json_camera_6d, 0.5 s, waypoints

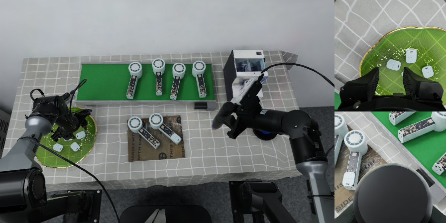R 174 5 665, -57 -12 81, 60 -74 32, 37. L -327 71 800, -2 39 92, -71 64 -29, 41. Camera 857, 1 -38 -92
{"right": {"position": [0.174, 0.005, 0.665], "rotation": [-0.559, -0.667, -0.493, 0.599, -0.736, 0.316], "gripper": 0.037}, "left": {"position": [-0.327, 0.071, 0.800], "rotation": [0.707, 0.659, -0.258, -0.707, 0.645, -0.290], "gripper": 0.041}}

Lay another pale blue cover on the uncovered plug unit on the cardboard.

{"right": {"position": [0.174, 0.005, 0.665], "rotation": [-0.559, -0.667, -0.493, 0.599, -0.736, 0.316], "gripper": 0.000}, "left": {"position": [-0.445, 0.078, 0.823], "rotation": [0.730, 0.637, -0.247, -0.683, 0.668, -0.297], "gripper": 0.042}}
